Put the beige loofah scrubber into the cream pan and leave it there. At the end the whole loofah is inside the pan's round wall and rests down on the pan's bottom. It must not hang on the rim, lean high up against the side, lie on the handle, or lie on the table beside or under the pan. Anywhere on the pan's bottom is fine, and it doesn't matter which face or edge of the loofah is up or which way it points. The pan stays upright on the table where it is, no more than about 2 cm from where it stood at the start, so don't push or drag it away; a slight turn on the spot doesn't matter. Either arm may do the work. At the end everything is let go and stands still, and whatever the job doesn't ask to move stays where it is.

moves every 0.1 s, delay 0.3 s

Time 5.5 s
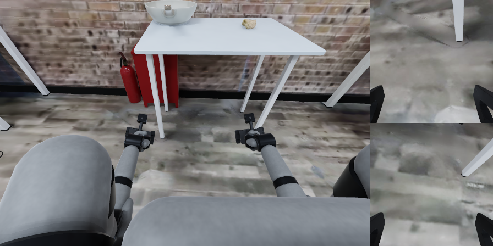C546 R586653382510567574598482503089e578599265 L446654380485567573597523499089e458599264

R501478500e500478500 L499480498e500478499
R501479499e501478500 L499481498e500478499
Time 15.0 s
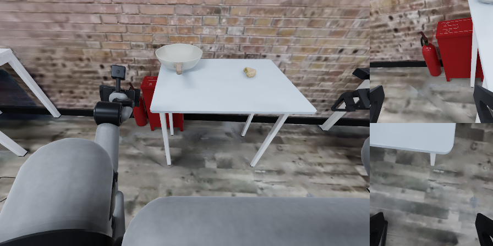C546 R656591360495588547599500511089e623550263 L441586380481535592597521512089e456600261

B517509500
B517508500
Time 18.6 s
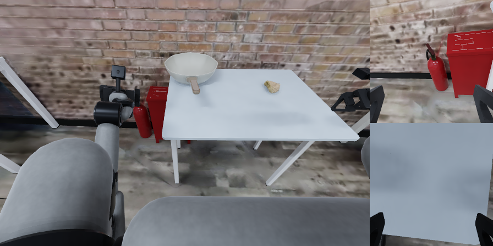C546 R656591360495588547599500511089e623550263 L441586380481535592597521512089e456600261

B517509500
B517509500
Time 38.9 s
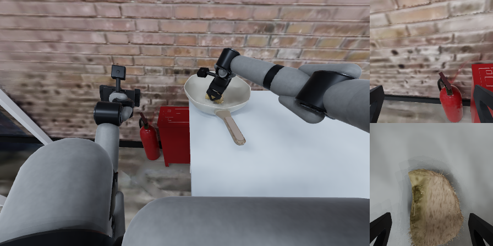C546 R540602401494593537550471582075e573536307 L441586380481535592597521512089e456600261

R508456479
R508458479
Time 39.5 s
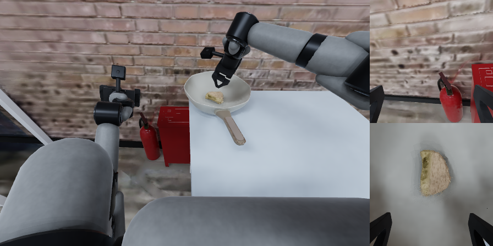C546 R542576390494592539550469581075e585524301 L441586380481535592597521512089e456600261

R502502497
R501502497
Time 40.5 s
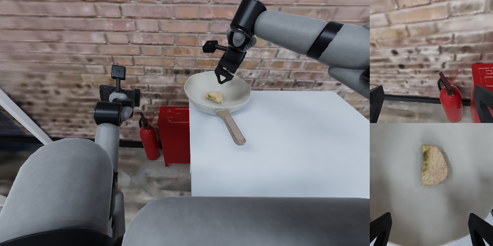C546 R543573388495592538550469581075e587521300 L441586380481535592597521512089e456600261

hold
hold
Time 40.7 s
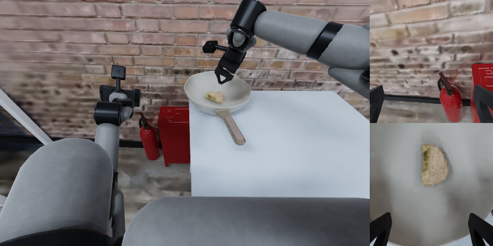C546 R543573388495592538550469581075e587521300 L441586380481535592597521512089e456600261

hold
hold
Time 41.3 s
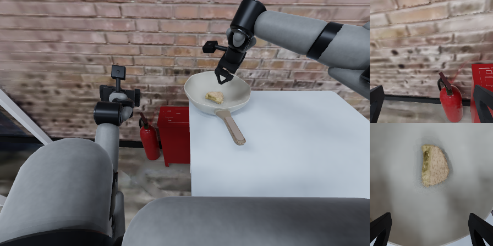C546 R543573388495592538550469581075e587521300 L441586380481535592597521512089e456600261

hold
hold
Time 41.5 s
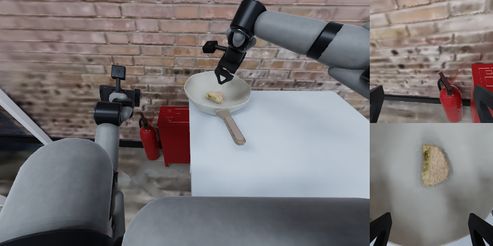C546 R543573388495592538550469581075e587521300 L441586380481535592597521512089e456600261

done
